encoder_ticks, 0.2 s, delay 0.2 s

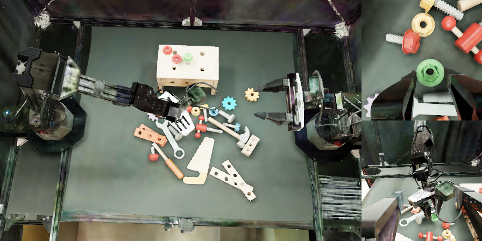R joints 0 -55 69 0 -15 0, -7 -172 297, -2 100 2, 100 2 3, 60. L joints -3 16 17 19 43 -53, 27 26 47, 22 -25 -94, -79 -61 -2, 33. Camera -320 25 1050, 32 1 -95, 4 -100 1
2053,1423,2831,2044,1874,2043,60,2011,2235,2244,2265,2541,1444,33

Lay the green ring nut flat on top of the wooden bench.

2053,1423,2831,2044,1874,2043,61,2095,2059,2232,2163,2672,1708,0
